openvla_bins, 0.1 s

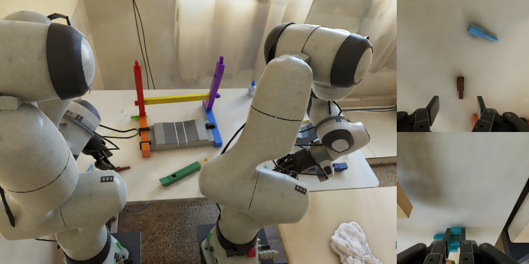R 291 165 1098, -72 48 50, 4 75 -66, 16. L -318 107 1025, 29 54 79, -36 -71 61, 58. Camera 922, 7 -67 -74

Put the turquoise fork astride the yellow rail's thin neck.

128 119 123 127 134 123 1 128 128 128 128 128 128 168
